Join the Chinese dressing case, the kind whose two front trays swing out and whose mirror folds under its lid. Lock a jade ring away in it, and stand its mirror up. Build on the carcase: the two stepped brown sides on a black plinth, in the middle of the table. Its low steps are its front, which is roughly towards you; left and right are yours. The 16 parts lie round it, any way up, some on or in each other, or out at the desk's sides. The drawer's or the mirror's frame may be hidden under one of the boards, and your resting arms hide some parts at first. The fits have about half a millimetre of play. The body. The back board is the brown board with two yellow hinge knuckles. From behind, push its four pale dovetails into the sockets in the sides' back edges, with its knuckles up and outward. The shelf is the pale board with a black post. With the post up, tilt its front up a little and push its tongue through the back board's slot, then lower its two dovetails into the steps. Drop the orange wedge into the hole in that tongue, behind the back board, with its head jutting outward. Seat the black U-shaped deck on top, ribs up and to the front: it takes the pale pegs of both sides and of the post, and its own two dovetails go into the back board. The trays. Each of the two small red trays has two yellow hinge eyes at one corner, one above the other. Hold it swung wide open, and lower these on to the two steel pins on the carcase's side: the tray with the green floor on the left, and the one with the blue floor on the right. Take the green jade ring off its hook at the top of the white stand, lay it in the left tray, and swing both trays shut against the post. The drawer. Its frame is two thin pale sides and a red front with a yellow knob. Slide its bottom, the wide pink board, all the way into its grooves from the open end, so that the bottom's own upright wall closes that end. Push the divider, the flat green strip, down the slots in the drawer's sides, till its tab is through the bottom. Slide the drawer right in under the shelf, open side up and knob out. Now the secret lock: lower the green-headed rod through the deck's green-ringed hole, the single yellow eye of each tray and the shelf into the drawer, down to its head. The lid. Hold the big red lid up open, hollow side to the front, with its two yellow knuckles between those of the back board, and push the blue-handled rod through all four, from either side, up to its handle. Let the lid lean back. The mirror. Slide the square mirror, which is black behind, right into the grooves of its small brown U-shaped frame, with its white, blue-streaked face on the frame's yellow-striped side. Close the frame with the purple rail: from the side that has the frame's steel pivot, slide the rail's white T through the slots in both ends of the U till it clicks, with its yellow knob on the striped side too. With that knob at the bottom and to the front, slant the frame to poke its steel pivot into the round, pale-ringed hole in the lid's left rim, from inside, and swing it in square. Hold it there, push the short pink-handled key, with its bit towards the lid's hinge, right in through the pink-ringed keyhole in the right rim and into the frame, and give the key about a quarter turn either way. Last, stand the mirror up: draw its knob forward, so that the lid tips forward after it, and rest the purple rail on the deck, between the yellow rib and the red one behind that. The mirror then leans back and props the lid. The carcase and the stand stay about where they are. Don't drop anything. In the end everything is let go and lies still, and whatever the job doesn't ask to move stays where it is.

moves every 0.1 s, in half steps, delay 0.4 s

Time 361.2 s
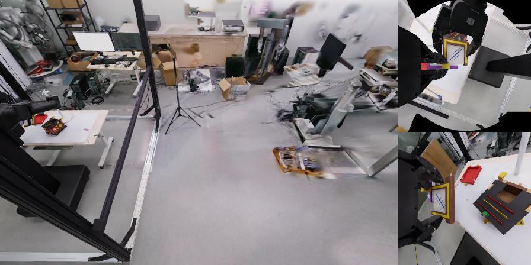C548 R029873627444582513534537413098e140805625 L017862630507599485407501462017e000782597

hold
hold
L506502491
L508506483
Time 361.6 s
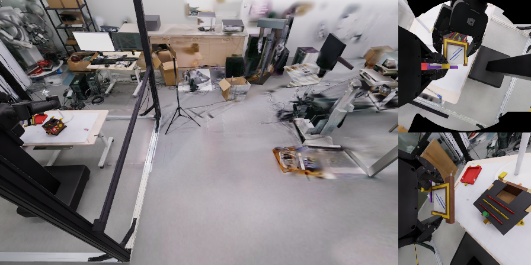C548 R029873627444582513533537413098e140805625 L017862630507599485407501462017e000782597

L507506484
L508506480
L507506482
L508508480
L508508477496500499490
L510508476
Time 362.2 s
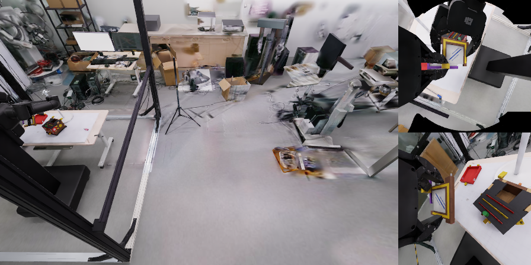C548 R029873627444582513534537413098e140805625 L018863629507599486408501462017e000782596

L510510476
R499498504 L508508477
L506504486
L503502494
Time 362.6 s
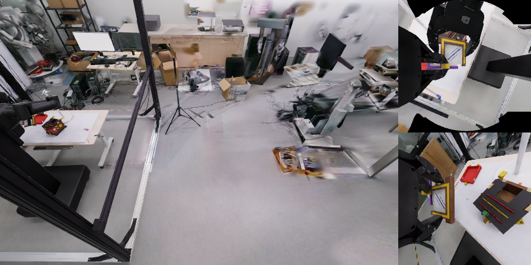C548 R029874627444582513534536413098e140805625 L019864627506599486408500461017e000783596

L503502494
L503502494
L503502494
L503502494
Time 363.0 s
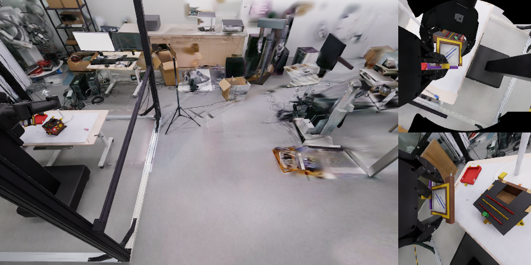C548 R029873628444582513533537413098e140805625 L019864625507599485408501462017e000783596

L501502496
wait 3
L501502493
L504504487
L504506487
L506506486
R499498504 L508506483
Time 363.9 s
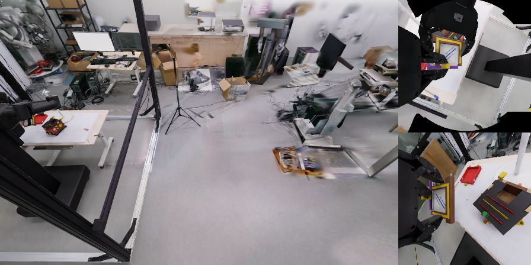C548 R029873627444582513534537413098e140805625 L020865624507599484408501462017e000783596

R499496504 L510506482
R497496506 L510508479
R496496507 L510508476
R496494510 L508506480
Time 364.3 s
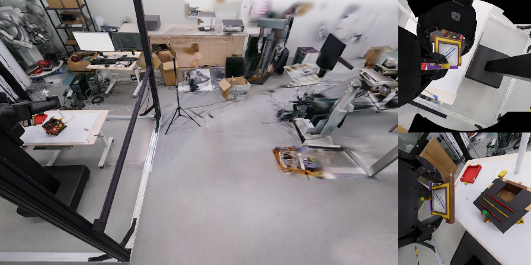C548 R029874626445582512534536413098e140805625 L020866623507599486408500461017e000784596

R493492513 L507504482
R494492514 L507502484
R494490514 L507502484
R493490516 L507502484
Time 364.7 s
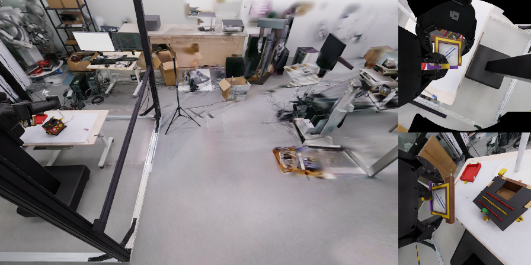C548 R030875625445583511535535413098e140805625 L021867622506599486408500461017e000784596

R493492516 L507502484
R493492516 L507502484
R493490516 L507502484
R493490516 L507502484
R493490516 L507502484
R493490516 L507502484
R493490516 L506502486
R493490516 L506502486
R493490516 L503498494
R493490516 L500496500497504500490
R493490516 L499494504
R493492513 L500496503
R497496503 L496496507
L494496511
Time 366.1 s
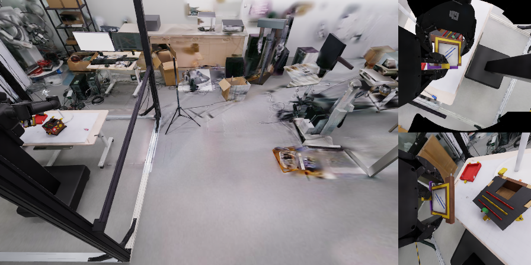C548 R030875625445583511535535413098e140805625 L021866622507599485408500461017e000784596

L493494516499502501490
R501502496 L492494517
R501504493 L493496513
R501506490 L494498509
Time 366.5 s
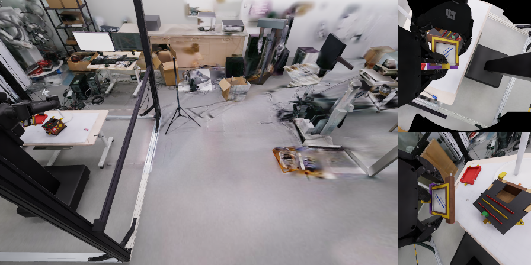C548 R029873628444582514533537413098e140805625 L021866623507599484407500463017e000784596

R503506489 L496498507
R503506489 L496498507
R503506489 L496498507
R503506489 L496498507
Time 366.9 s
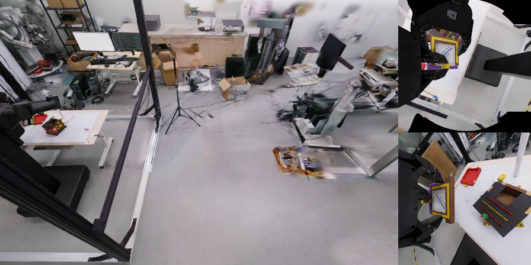C548 R029873629444581515533538414098e140805625 L020865623507598483407500464017e000783597

R503506489 L496498507
R504506490 L496500507
R503506492 L497500506
R503506492 L497500506
R503504492 L497500506
R503504492 L497500506
R503504492 L497500506
R503506492 L497500506
R503506492 L496500504
R503504492 L497500503
R503504492 L497500503
R503504492 L497500503
R501504490 L497500503
R501504490 L499502499
R503504492 L501504493
R503504492 L503504492
R501504493 L506506489
R501502493 L507506484499498499490
R500502494 L507506484
L506504489
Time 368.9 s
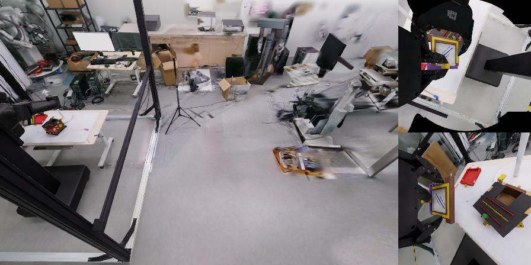C548 R029873629444581515533538414098e140805625 L020865624506599484407499463017e000784597

L504504490
L504502490
L504502490
L504502493
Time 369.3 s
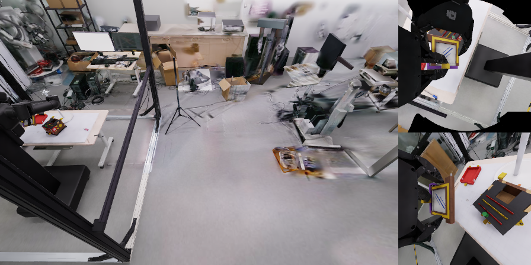C548 R029873628444582514533537413098e140805625 L021866623506599484407499462017e000784597

L504502493
L506502491
L506502491
L504502493
L504502493
L504502493
L504502493
L506502491
L506504489
L507506484
L510506482
R499498504 L510506479
R497496506 L507506482
R497496506 L507504484
R497494508 L507502484
R497494508 L507502484
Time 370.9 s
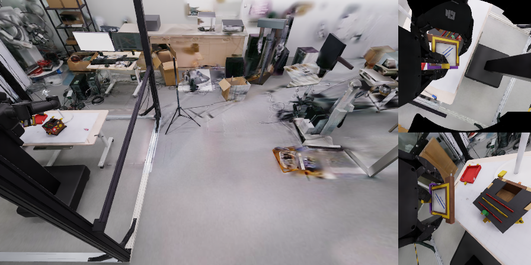C548 R029874627445582512534536413098e140805625 L021867621506599485408499461017e000784596

R497494508 L506502486
R497496506 L506502491
R497496506 L506502491
R499496504 L504502490
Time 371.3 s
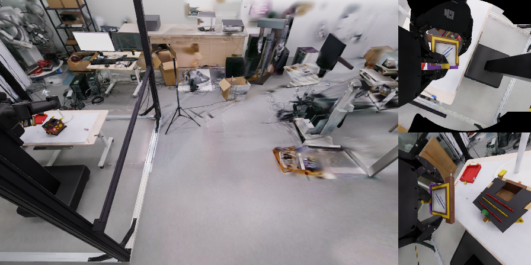C548 R029874627445582512534536413098e140805625 L021867621506599485408499462017e000784596

R499496504 L504502490
R499496504 L506502491
R499496507 L506502491
R499496507 L504502490
R499496504 L506502489
R499496504 L504502490
R499496504 L504502490
R499498504501500501514 L503500494
R500498503501500501511 L501500499499500499490
R500498503500500500509
R501502499499500499505 L504500496
R503504494 L504500496
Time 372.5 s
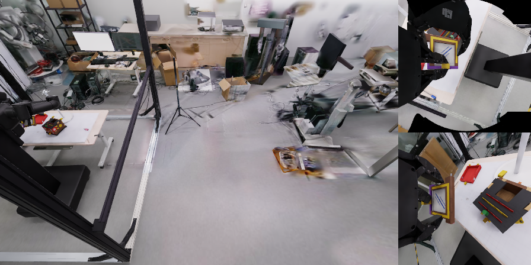C548 R029874627444582512534536413098e140805625 L021867621506599485407500462017e000784596

R504506493 L503500494
R504506493 L503500494
R503506494 L503500494
R504506493 L503500494
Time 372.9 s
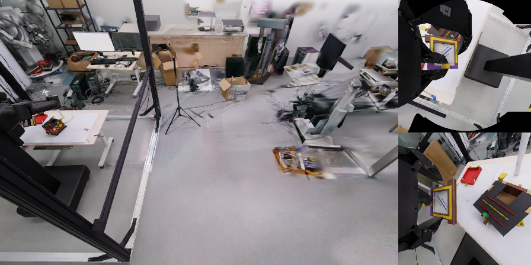C548 R029873628444581514533538413107e140805625 L021867621506599485408500462017e000784596

R504506493 L504500496
R504506493 L503498497
R501506493
R501506493
R504506493
R504506493
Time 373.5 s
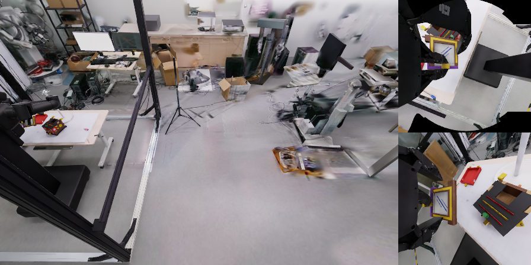C548 R028873628444581514533538413108e141804625 L021867620506599484408500462017e000784596

R504506493
R518484490 L503500497
R531464489 L504500496
R523472491 L503500497
R508494494 L500500497
R506506491 L490528496494496497490
R504506490 L479558496489490494490
R504506490 L477546497492490497490
R504506493 L477546497492490497490
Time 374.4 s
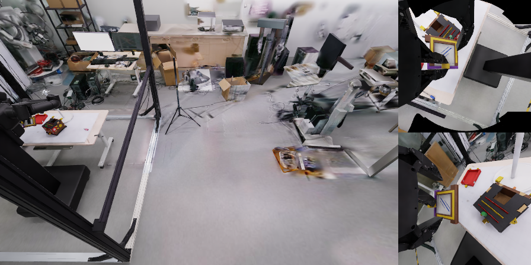C548 R032867628443581514533538413108e143803625 L022867619507598483408500462017e000785595

R504506493 L477558497490488493490
R503506492 L466572494486486494490
R503506492 L476546496492490497490
R504506493 L477546497492490497490
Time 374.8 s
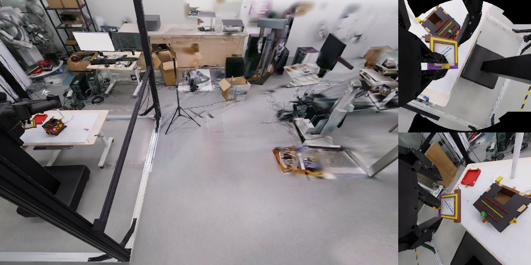C548 R032867628444581514533538413108e143803625 L019875618512597478410502457017e000787593

R504506493 L476558496490488493490
R503506492 L467572493486486494490e503532492
R503506492 L479546493490492496490e504524496
R506506491 L483546497490490496490
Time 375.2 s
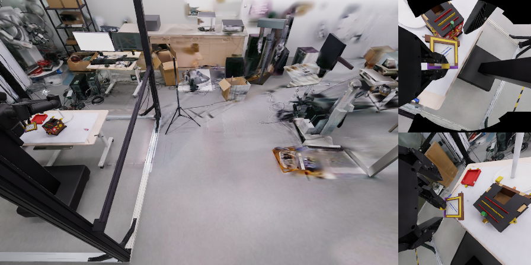C548 R032867628444581514533538413108e143803625 L015886618518595473413503450017e000790591

R506506491e499490504 L479558499490488493490
R503506492e497490506 L469574494487486496490
R504508496 L479548493492492497490
R504510493 L483544494492492497490
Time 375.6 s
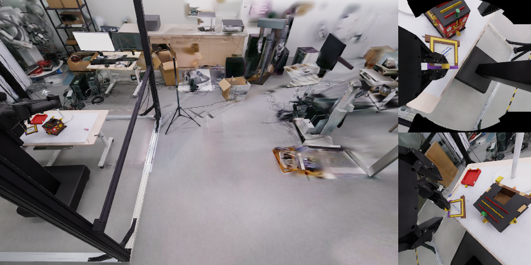C548 R032867627443581514533538413108e143802625 L010898617526591467418503442017e000795591

R506508491 L483548497491492494490
R506508491 L479550496492492497490
R506508491 L483540494493492499490
R504508490 L489530497496494499490
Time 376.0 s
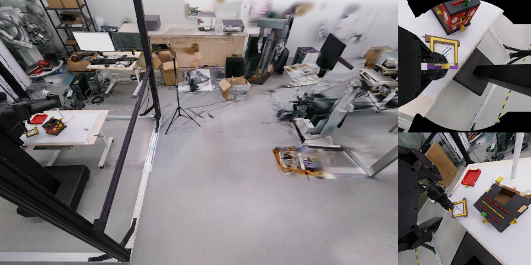C548 R032867628443581514533538413108e143801625 L007907616532588464422502437017e000799592

R504508490 L492526497
R504506493 L496524499
R503506494 L499520499e510520501
R503506494 L499518499497500500490e508520500
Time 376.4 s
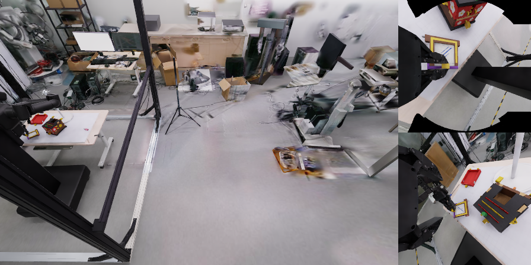C548 R032867628444581514533538413108e143801625 L003916615536585462426501433017e000803594

R503506494 L500516500
R503506494 L500516500
R503506494 L500516500
R503506494 L500510500
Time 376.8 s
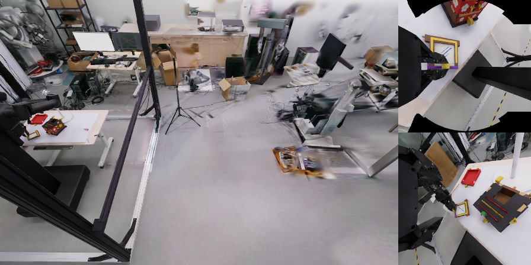C548 R032867628444581514533538413108e143801625 L002919615536585461426500432017e000806595

R501504496 L500504500
R501502496
hold
hold
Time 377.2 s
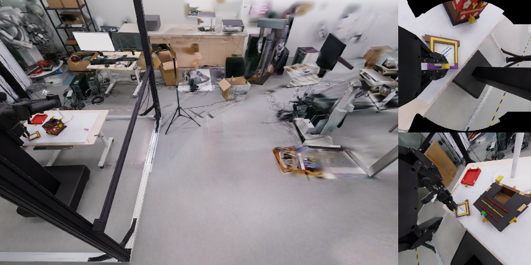C548 R032868627444582514533537413108e143801625 L003921615536584461426500432017e000807595

hold
L500504500
L500508500
L500510500
L500508500
L500506500
hold
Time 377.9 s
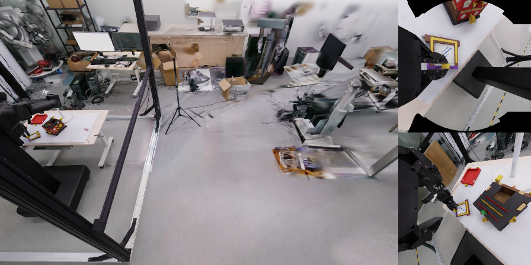C548 R032868627444582514533537413108e143801625 L003922615536585461426500432017e000808596

hold
hold
hold
L499500499500498500517
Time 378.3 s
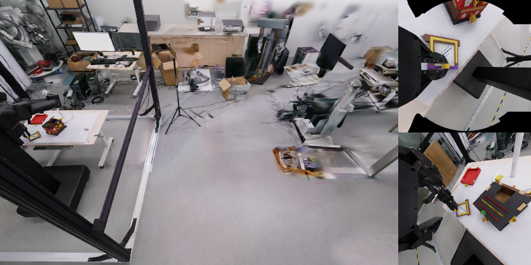C548 R032868627444582513533537413108e143801625 L003923615536585461426500432017e000808596

L501500499500500500517
L500500500500500500515
L499500499500500500507
hold
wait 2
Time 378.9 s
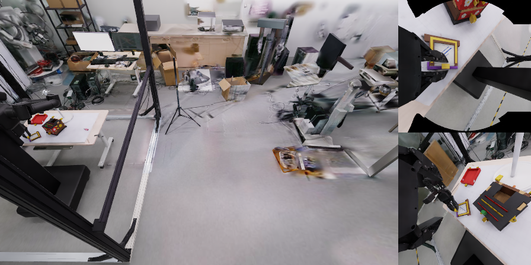C548 R032868627444582513533537413108e143801625 L003923615536584461426500432031e000809596

L484472513
L472446526500502500500
L451464541510512501500
L444492543517524503500
L438510540518526507500
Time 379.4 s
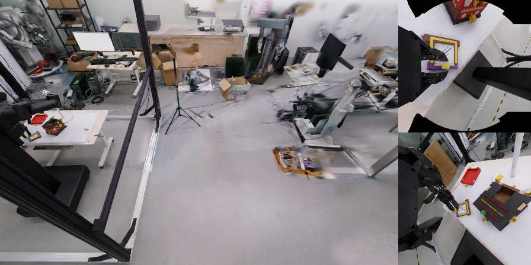C548 R032868627444582513533537413108e143801625 L001920615536584459426499433032e000807596

L441512543518528507500
L439512541517528506500
L441510543518528504500
L439510544520528506495
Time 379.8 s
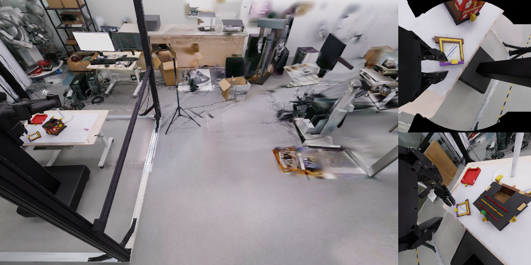C548 R032868627444582513533537413108e143801625 L000918621528588463417503444032e000805597

L441510543520528506495
L442510541518528504494
L442510541517528506500e507502507
L441510543517528506500e504500504
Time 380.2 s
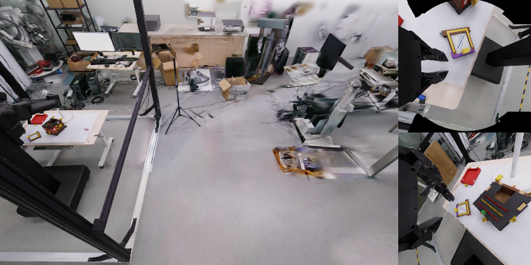C548 R032868627444582513533537413108e143801625 L000922628517594470407506465032e000804601

L446512540517526503500
L469506523511516503500
L472504523511514503500
L463506523511518503500
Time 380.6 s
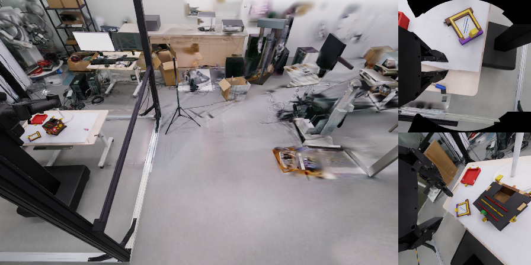C548 R032868627444582513533537413108e143801625 L000924636508597479401505486027e000803603

L460506523510516504500
L479502516506508503500
L482502513504508501500
L480502514507510501500
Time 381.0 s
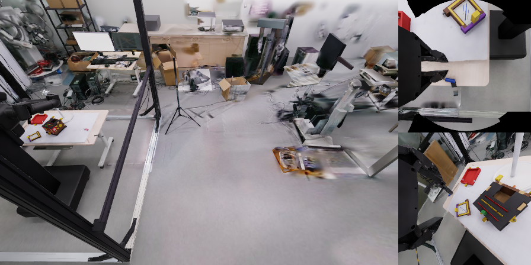C548 R032868627444582513533537413108e143801625 L000927641503599487400504502026e000803603

L480502514507508501500
L484502510506506500500
L484502510504506501500
L486500509504506501500
